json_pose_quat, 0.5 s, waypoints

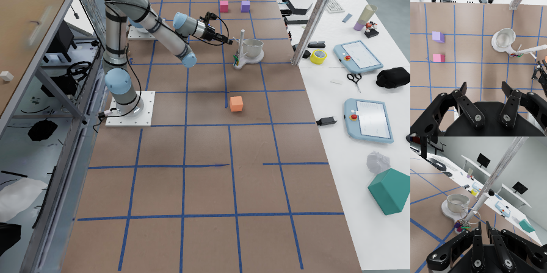R 566 -72 214, 88 6 -47, 32 -80 51, 16. L 506 257 391, 12 -1 -99, 4 -100 2, 88. Camera 424 -1117 998, 0 49 -87, 100 -1 -1
{"right": {"position": [0.566, -0.072, 0.214], "rotation": [0.139, 0.806, 0.287, 0.498], "gripper": 0.016}, "left": {"position": [0.506, 0.257, 0.391], "rotation": [0.007, 0.998, 0.019, 0.059], "gripper": 0.088}}

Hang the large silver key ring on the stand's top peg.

{"right": {"position": [0.520, -0.075, 0.238], "rotation": [0.135, 0.807, 0.289, 0.496], "gripper": 0.087}}
